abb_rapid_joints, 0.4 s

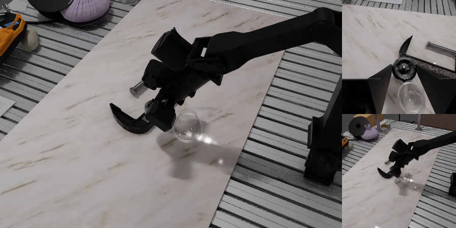R joints 11 90 61 -23 1 1, 404 76 117, 61 10 -79, 16 -99 0, 48. Camera 84 564 737, 33 -58 -74, -89 -46 -4
MoveAbsJ [11.1,90.0,60.6,-22.5,1.1,1.2], vmax, fine, tool0;
g_MoveTo 48.2;

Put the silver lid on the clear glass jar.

MoveAbsJ [8.7,74.4,46.0,-23.6,3.0,3.5], vmax, fine, tool0;
g_MoveTo 42.2;
